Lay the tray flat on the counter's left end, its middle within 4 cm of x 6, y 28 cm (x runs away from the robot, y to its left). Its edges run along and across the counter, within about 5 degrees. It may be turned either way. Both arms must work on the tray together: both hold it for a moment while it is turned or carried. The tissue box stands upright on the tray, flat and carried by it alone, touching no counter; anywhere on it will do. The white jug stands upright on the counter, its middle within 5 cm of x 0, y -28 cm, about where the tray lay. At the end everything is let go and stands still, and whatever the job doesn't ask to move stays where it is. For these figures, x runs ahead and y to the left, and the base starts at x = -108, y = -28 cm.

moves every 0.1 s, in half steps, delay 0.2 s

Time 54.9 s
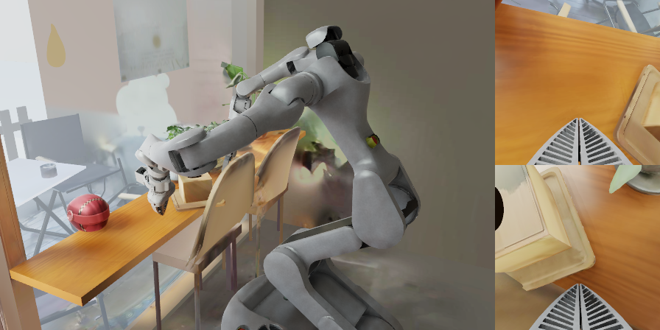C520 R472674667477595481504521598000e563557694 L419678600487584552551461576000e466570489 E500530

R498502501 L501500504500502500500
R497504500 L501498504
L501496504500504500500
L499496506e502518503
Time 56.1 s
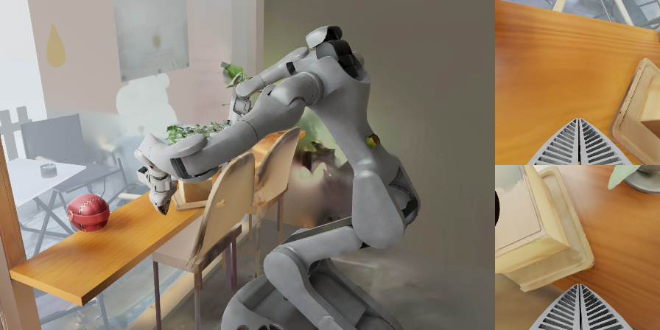C520 R472675667477595481504520598000e562557694 L421678602490585552555462574000e466575490 E500530

L501498504498502501500e501514504
L502498503e501516504
L504502502499504498500
R500502500 L503504500
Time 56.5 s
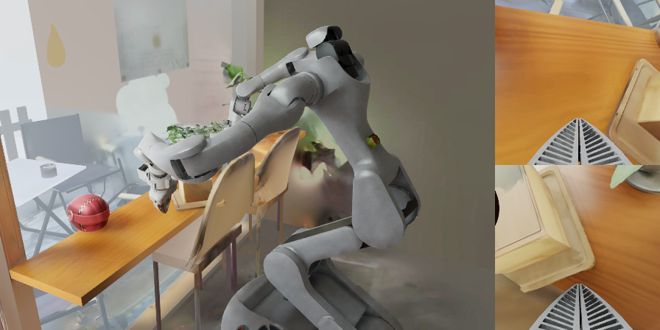C520 R472675667477595481504521598000e562557694 L421677604490585551556463574000e465576491 E500530

R500504500 L499498506
L502498506498502501500
L501500504
R500502500 L502500506500504500500
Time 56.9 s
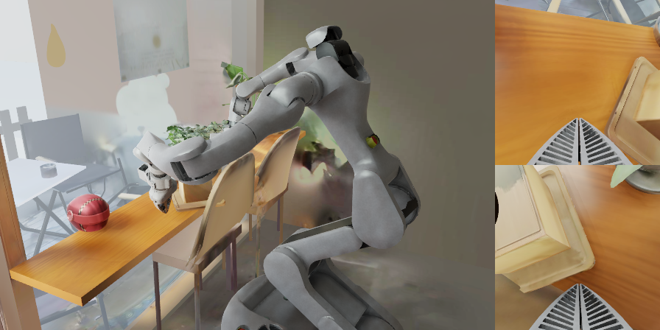C520 R472676667477595481504521598000e562558694 L422678604491586551557462573000e465577492 E500530

R500504500 L502500506
L501498504498504501500
L501498504
R500502500 L499498506
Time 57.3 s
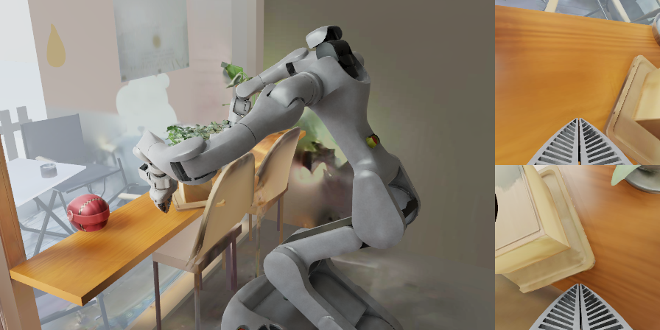C520 R472676667477595481504521598000e562558694 L422678605492586551559463572000e465578493 E500530

R500504500 L499500506500502500500
L501500504500504500500
L501500504
R499502498 L501500504498504501500
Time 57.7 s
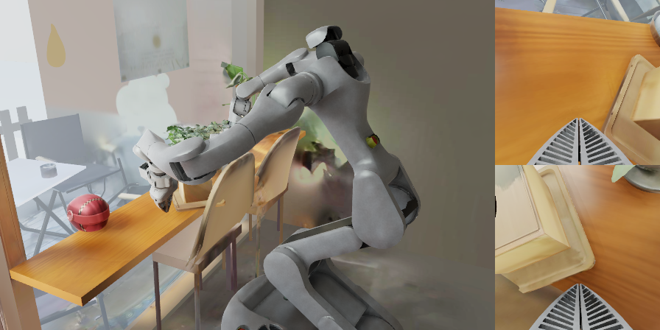C520 R472676667477595481504521598000e562558694 L422678606492586550560464571000e464578494 E500530

R497502500 L501500504
R498504501 L502498506
L501498504498502501500
L501500504
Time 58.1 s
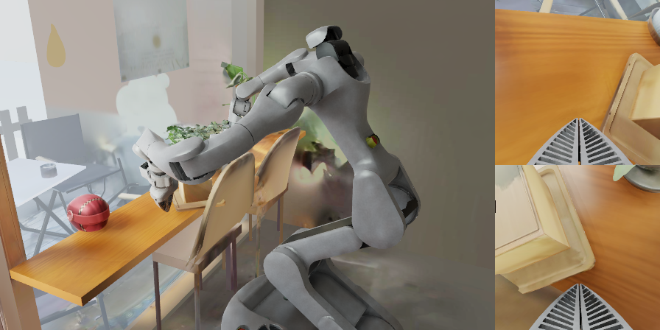C520 R472677667477595481504521598000e562558694 L423678607493586550562464570000e464578495 E500530

R499502498 L500498507500504500500
L501500504
R500502500 L501498504500504500500
L501500504
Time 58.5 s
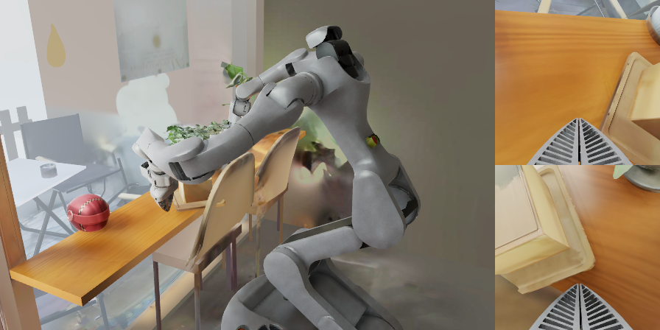C520 R472677666477595481504521598000e562558694 L423678608494586550563465569000e463579496 E500530

R500502500 L501500504
R500504500 L501500504497502500500
L501502504
R498504501 L500498507498504501500
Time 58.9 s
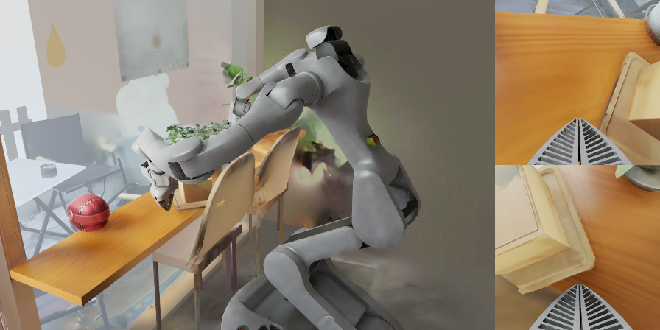C520 R472677666477595481504521598000e562558694 L423678609494586550564464568000e463579497 E500530

L502500506
L501500504
R500502497 L501500504500502500500
R499502498 L501500504
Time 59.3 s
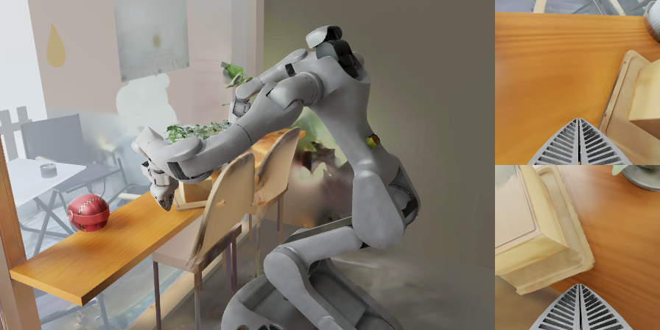C520 R471678667477595481504520598000e561559694 L423678610495587549565466568000e462579499 E500530

R499502498 L502500506500504500500e491488509
R499504498 L502500506e491488509
L489492505500502503500
L492496506
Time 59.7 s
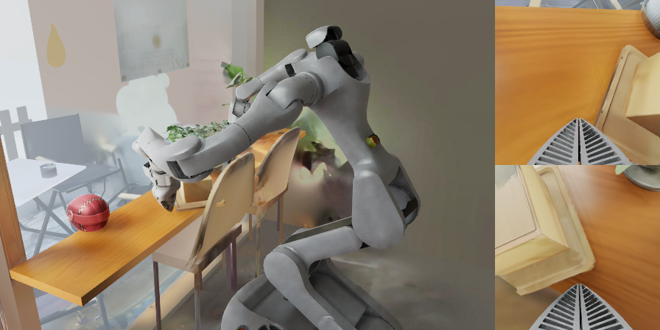C520 R471678666477595481504521598000e561559693 L425679611497587549567465566000e461579500 E500530

L498500504498502501500
R499502498 L501502504
R499504498 L498500504498504501500
L498502504
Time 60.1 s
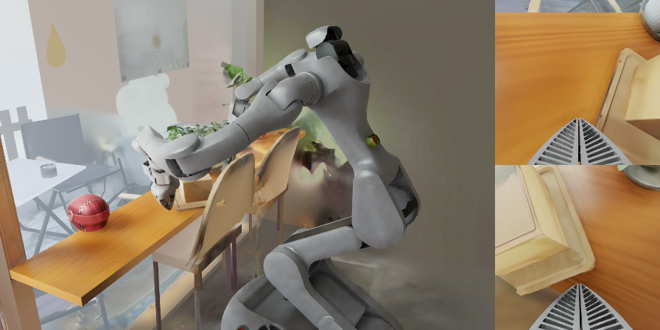C520 R471678666477595481504521598000e561559693 L424678612497587549567466566000e460578501 E500530

L499500506
R498502501 L502500506500502500500e493488507
L502500506500504500500e491486509
L490490507
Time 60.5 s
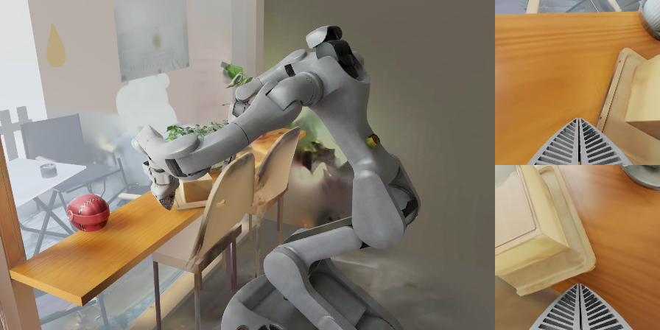C520 R471679666477595481504521598000e561559693 L425679612497588548569467565000e460578502 E500530

R499502498 L492494506500502503500
L498500504
L501500504
L500502503498502501500
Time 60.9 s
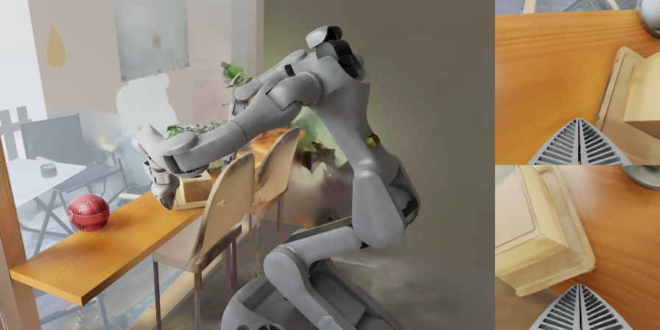C520 R471679666477595481504521598000e561559693 L424679613498588548570467563000e459577503 E500530

R498502501 L500502503497504500500
L501500504e491488511
L500498507e491486509
R499502498 L494492509501502502500
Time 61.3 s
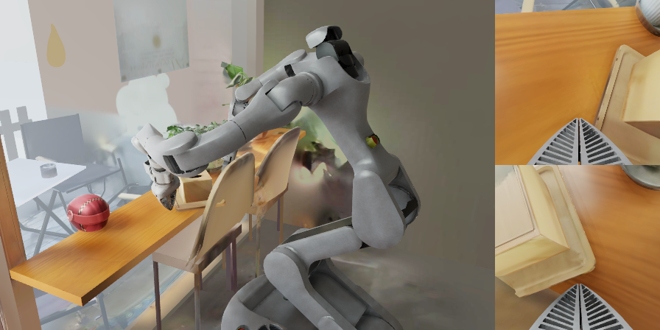C520 R471679666477595481504521598000e561559693 L425680614499588547571468563000e458577505 E500530

L498492511
L500498507500504500500
L501500504
R498502501 L499498506
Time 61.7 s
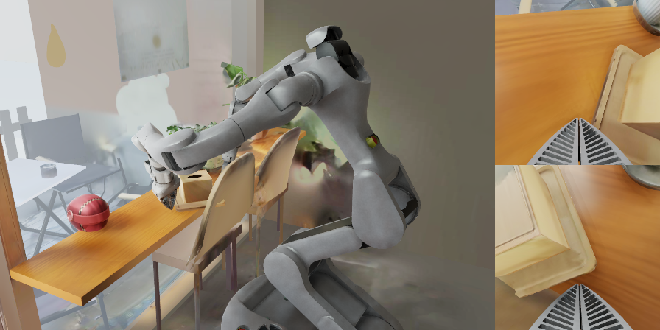C520 R471679666477595481504521598000e560560693 L425679615499588547572468562000e457576506 E500530

L499500506498502501500
L501502504
R499502498 L501500504498504501500
L500500503e493486507
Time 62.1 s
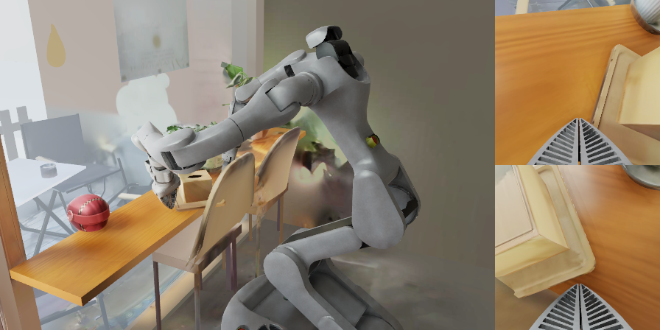C520 R471679666477595481504521598000e560560693 L425679616500588547573468561000e456576507 E500530

L501500504e493484507
L494492509501502502500
L498492511
R500502500 L499496508
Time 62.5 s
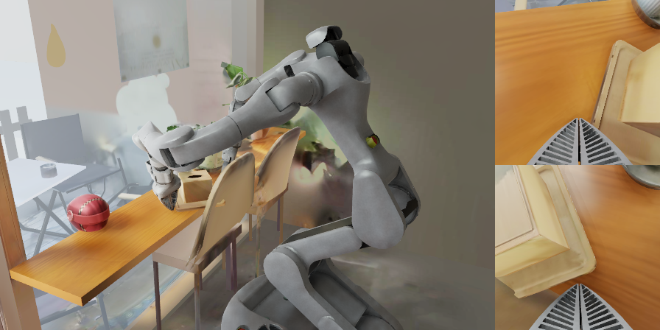C520 R471680666477595481504521598000e560560693 L426680616500589545574470559000e455574509 E500530

R497502500 L501500502
R496502501
R494500499 L503500498
R494500499
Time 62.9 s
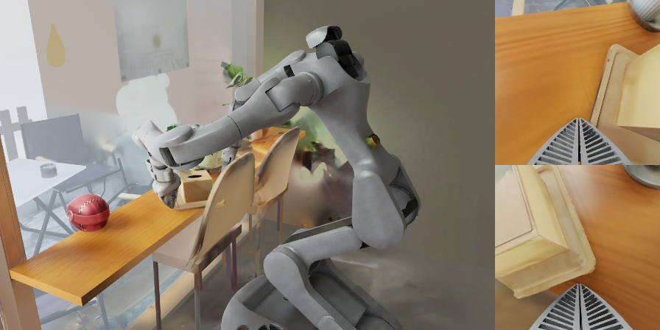C520 R471680666477595481504521598000e560560693 L426680618500589546575469559000e455574510 E500530

R494500499 L503500498
R493500497 L504502499e496488498
R496500498 L504502499e496488498
R498500497 L495490503
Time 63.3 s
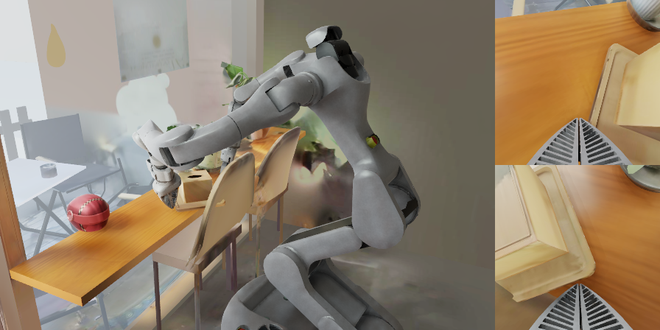C520 R470680666477595481504520598000e559560693 L426679618500589546575470559000e455574509 E500530

R497500500 L500492503
R496500498 L506500498502498499500
R497500500500502500500 L504502495
R497500500 L500504493
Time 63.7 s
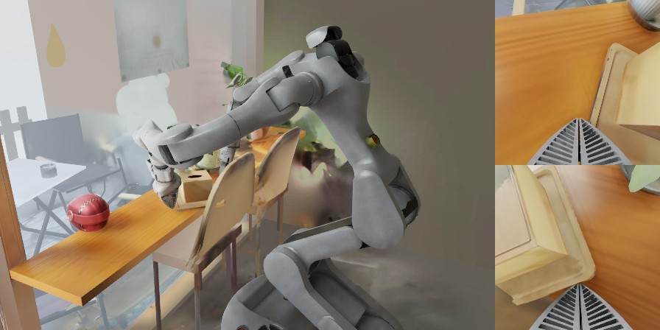C520 R468680666476595481504520598000e558560692 L426679618500589546575470559000e455573509 E500530

R496500501 L498500497
R494498499 L499500498500496500500
R494498499498502501500 L499500498
R494498499 L499502496
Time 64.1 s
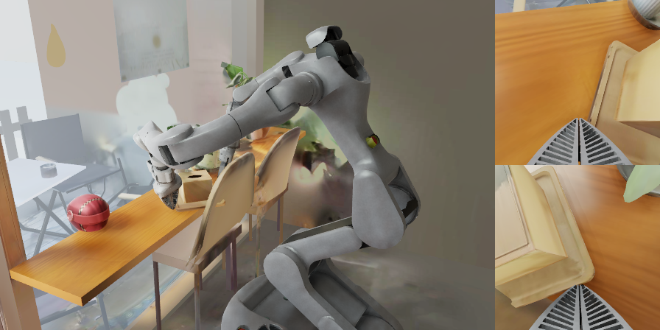C520 R468680667476595482505520598000e558560692 L427680617500589546574469559000e455573508 E500530

R494500499 L499500496
R493498500 L499500496
R493498497 L500500497500498500500
R493498497 L500500497
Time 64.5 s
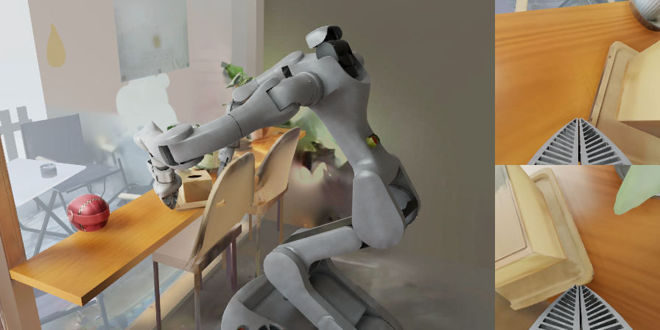C520 R467680667476595481505520598000e558561692 L426680616499589546574470560000e455572507 E500530

R495500496498502501500 L500502497
R496500498 L500502497500496500500
R494500499 L500500497
R494498499 L499500496
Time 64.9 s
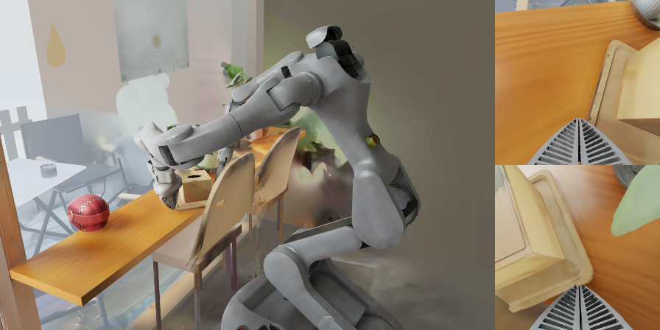C520 R466680667475595481506521598000e557561692 L427680616499589546573469561000e456572507 E500530

R493498497 L499500496
R493498497498502501500
R493498497 L500500497502496499500
R493498497 L500500497
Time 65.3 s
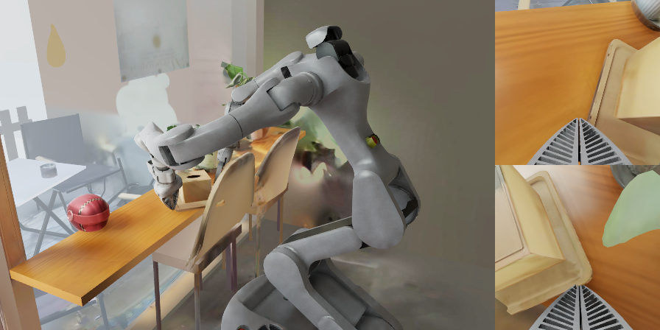C520 R465680667475595482506521598000e557561692 L427680615499589546573470561000e456572506 E500530

R492498499 L500502493
R490498497500502500500 L499502496
R492498496 L500500497
R493498497498502501500 L500500497500496500500
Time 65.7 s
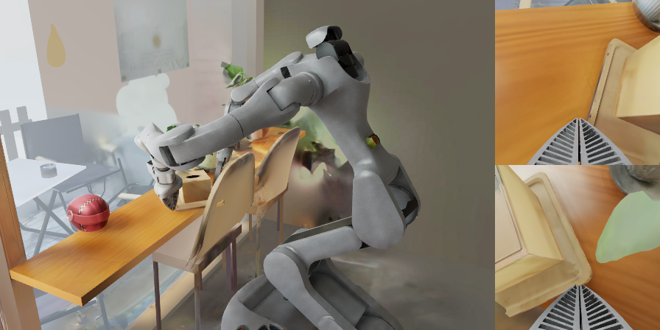C520 R464680668474595481507521598000e557561691 L427680614498589546572469562000e456572505 E500530

R494500499
R493500500 L499502496
R494498499
R493498497501502502500 L500500497
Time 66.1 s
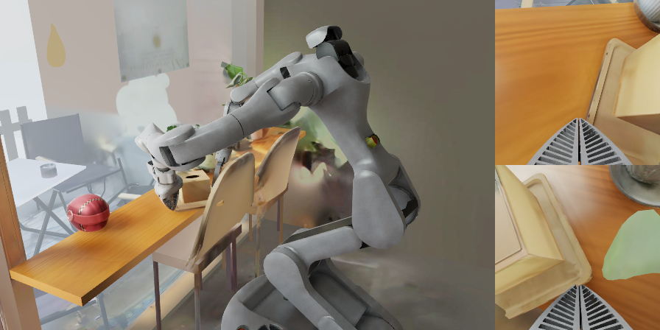C520 R463680667474595481507521597000e556562691 L427680614498589546571469563000e457572504 E500530

R493498497 L503500498
R492498499 L502500496500496500500
R492498499
R493498497498502501500 L499502496
